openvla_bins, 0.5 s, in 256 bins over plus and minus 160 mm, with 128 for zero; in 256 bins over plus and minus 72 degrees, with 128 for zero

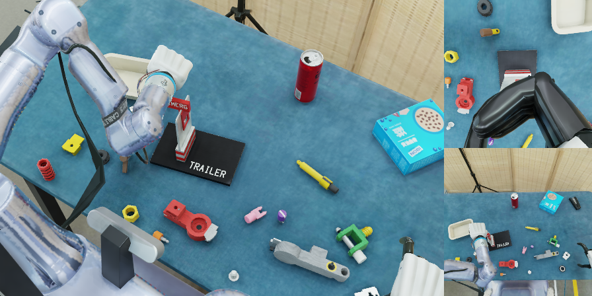R 298 222 979, -38 -12 92, 46 -88 8, 106, tips -32 66 137, -40 157 139, -31 76 72, -48 78 65, -63 79 55. L -117 -114 1186, -2 53 85, 34 -79 51, 20, tips 9 96 111, 30 113 138, 28 79 84, 44 75 72, 59 76 62. Camera 1135, 0 -55 -83

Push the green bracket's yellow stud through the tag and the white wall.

125 103 167 112 144 79 213 129 132 126 127 122 129 128 128 128 128 128 128 128 128 128 55 109 151 120 147 146 84 129 127 130 128 131 129 128 128 128 128 128 128 128 128 128
